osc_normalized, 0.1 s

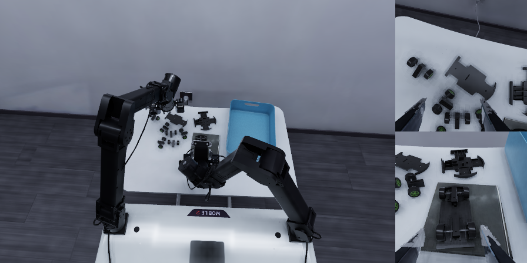R 304 29 40, 87 2 -50, 2 -100 0, 67. L 475 179 100, 40 6 -92, 15 -99 0, 61. Camera -169 36 938, 54 1 -84, 4 -100 1

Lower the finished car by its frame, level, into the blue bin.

[0.028, 0.000, 0.002, -0.012, 0.116, 0.004, -0.55, 0.018, 0.027, -0.002, -0.001, -0.023, 0.007, -0.36]
